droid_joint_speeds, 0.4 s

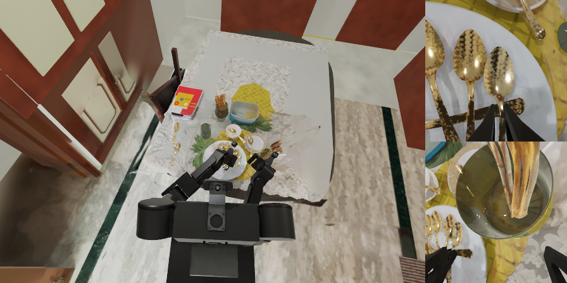R joints -2 -10 -11 -119 0 -24 81, 373 -239 119, 60 -3 -80, -52 -78 -36, 99. L joints 26 0 -46 79 35 11 -65, 424 -105 34, 23 -49 -84, -57 -77 30, 10. Camera -132 13 1248, 49 1 -87, 4 -100 1

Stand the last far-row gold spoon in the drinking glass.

[0.00, 0.00, 0.00, 0.00, 0.00, 0.00, 0.00, 0.01, 0.04, -0.03, -0.07, 0.07, 0.03, 0.08, -0.03, 0.76]
